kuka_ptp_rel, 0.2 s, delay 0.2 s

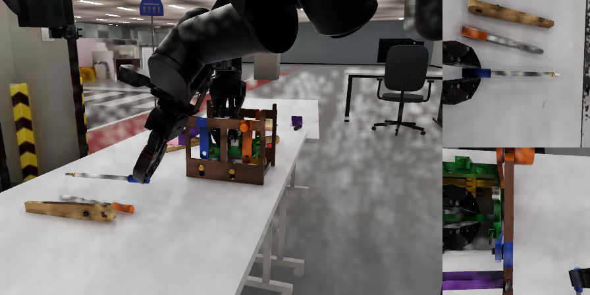R joints -73 -24 97 -93 -37 62 32, 419 -33 85, 0 18 -98, 100 -3 -1, 12. L joints -42 33 -56 -78 92 40 50, 543 177 53, 46 0 -89, 1 -100 0, 16. Camera 174 842 318, 27 -92 -27, -96 -28 0

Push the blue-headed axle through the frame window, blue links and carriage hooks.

R: GRIP(0.0)
L: PTP_REL {A1 -1.38, A2 2.07, A3 -0.62, A4 -0.84, A5 -0.33, A6 3.42, A7 -3.84}
L: GRIP(0.0)
